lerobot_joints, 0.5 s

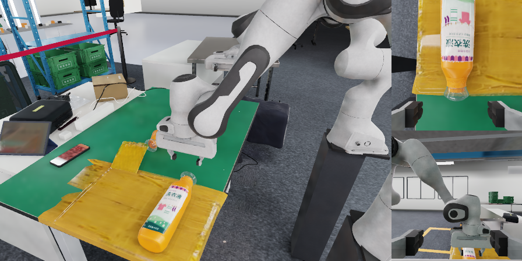R joints -81 52 82 -132 49 126 -81, 505 -101 379, 0 100 0, 100 0 0, 78. L joints -27 31 19 -119 -18 148 -39, 577 167 142, 0 0 -100, 100 -4 0, 78. Camera 350 775 639, 26 -82 -51, -95 -30 0
{"right_j1.pos": -80.6, "right_j2.pos": 52.3, "right_j3.pos": 82.4, "right_j4.pos": -131.9, "right_j5.pos": 49.3, "right_j6.pos": 125.6, "right_j7.pos": -81.3, "right_grip.pos": 100, "left_j1.pos": -27.3, "left_j2.pos": 31.1, "left_j3.pos": 18.6, "left_j4.pos": -119.2, "left_j5.pos": -17.7, "left_j6.pos": 147.7, "left_j7.pos": -39.1, "left_grip.pos": 100}

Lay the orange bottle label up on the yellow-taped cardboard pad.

{"right_j1.pos": -80.6, "right_j2.pos": 52.3, "right_j3.pos": 82.4, "right_j4.pos": -131.9, "right_j5.pos": 49.3, "right_j6.pos": 125.6, "right_j7.pos": -81.3, "right_grip.pos": 100, "left_j1.pos": -27.2, "left_j2.pos": 31.6, "left_j3.pos": 18.5, "left_j4.pos": -118.9, "left_j5.pos": -17.9, "left_j6.pos": 147.8, "left_j7.pos": -38.9, "left_grip.pos": 100}
